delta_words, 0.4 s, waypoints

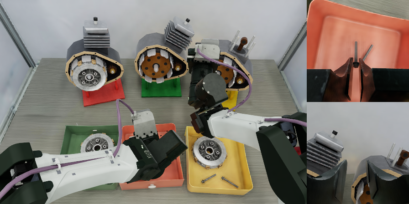R 158 433 534, 15 -34 93, 98 -10 -19, 32. L -17 650 304, -13 65 75, 97 -9 24, 9. Camera 709, 0 80 60, 100 0 0

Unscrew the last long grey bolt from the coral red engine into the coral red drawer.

R right 1 tipaway 0 open 1 L left 11 down 20 near 2 tipaway 1 ccw 1 tipleft 5 close 9
